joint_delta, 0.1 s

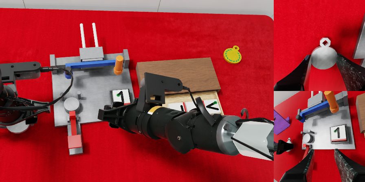R joints 44 93 -33 21 -8 23, 276 -61 85, 54 42 -73, 7 -88 -46, 46. L joints -24 104 -52 -5 39 -23, 288 170 28, 8 0 -100, 6 -100 0, 55. Camera 4 4 690, 46 -17 -87, -11 -99 13

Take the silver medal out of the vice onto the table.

R445477488484548489529 L505516507496482506486
